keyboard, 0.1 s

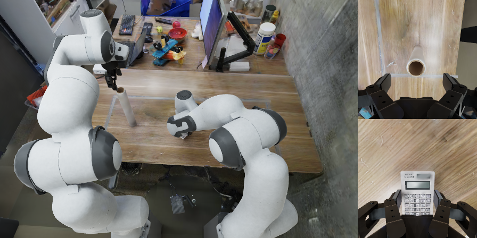R 23 1036 572, 2 100 -1, 75 -2 -66, 52. L -292 697 648, 0 100 1, -5 1 -100, 85. Camera 1090, -1 85 53, 100 1 0

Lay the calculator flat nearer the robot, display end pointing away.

R> d2 s6 q4 x40
